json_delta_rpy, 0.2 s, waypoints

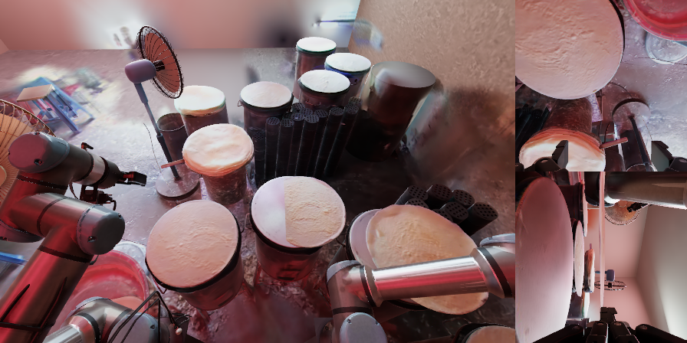R 236 -799 923, 50 87 1, 0 -1 100, 1. L 374 375 1163, 48 3 -88, -1 100 2, 87. Camera -60 -31 1703, 67 1 -75, 0 -100 -1

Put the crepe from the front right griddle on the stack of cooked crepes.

{"right": {"position": {"x": 6.9, "y": 0.6, "z": 1.2}, "rotation": {"roll": -0.2, "pitch": 0.0, "yaw": 0.0}, "grip": 0.00}}
